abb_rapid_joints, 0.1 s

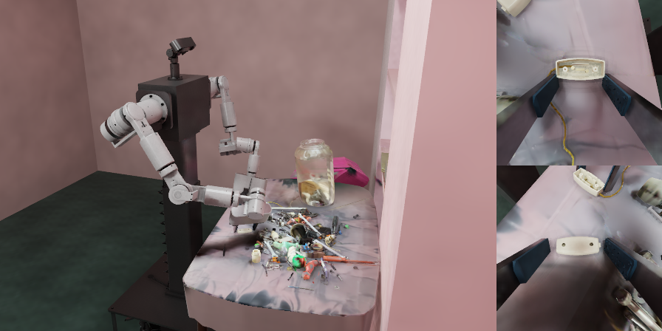R joints -54 85 64 -51 55 96 -108, 359 -112 20, -36 51 -78, 83 56 -1, 75. L joints -105 -104 152 -89 -18 93 36, 309 25 15, -7 -31 -95, -98 22 0, 61. Camera 950 -1676 919, -32 88 -34, 94 34 0
T_ROB_R: MoveAbsJ [-54.0,84.6,64.5,-51.2,55.2,96.4,-108.0], vmax, fine, tool0;
T_ROB_R: g_MoveTo 74.9;
T_ROB_L: MoveAbsJ [-105.2,-104.0,151.9,-88.6,-18.4,93.1,35.5], vmax, fine, tool0;
T_ROB_L: g_MoveTo 60.7;

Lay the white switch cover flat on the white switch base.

T_ROB_R: MoveAbsJ [-53.4,85.0,64.5,-49.7,54.9,96.1,-109.1], vmax, fine, tool0;
T_ROB_R: g_MoveTo 75.7;
T_ROB_L: g_MoveTo 58.6;
